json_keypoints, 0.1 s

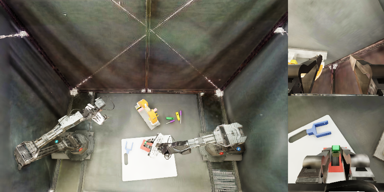R -2 0 127, 26 58 -77, 90 -43 -1, 16. L 182 285 173, 41 -41 -82, 71 70 0, 56. Camera -210 14 1247, 44 1 -90, 1 -100 0
{"right": {"points": [-33.7, -70.1, 219.4, -18.2, 7.7, 127.6, 14.4, -7.6, 127.2]}, "left": {"points": [133.6, 334.2, 270.7, 209.4, 311.6, 172.8, 155.4, 258.0, 172.9]}}

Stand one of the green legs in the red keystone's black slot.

{"right": {"points": [-37.1, -69.4, 210.2, -18.4, 7.8, 119.1, 8.3, -4.2, 119.2]}, "left": {"points": [133.4, 334.2, 270.8, 209.8, 312.1, 172.9, 154.8, 257.6, 173.0]}}
